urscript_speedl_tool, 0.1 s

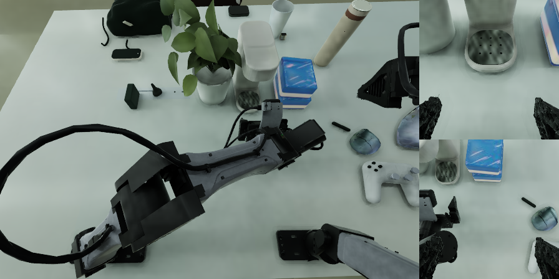R 318 249 197, -4 88 47, 100 3 2, 93. L 145 488 271, -8 57 81, 100 6 5, 93. Camera 550, -1 92 39, 100 1 0

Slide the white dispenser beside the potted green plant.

halt
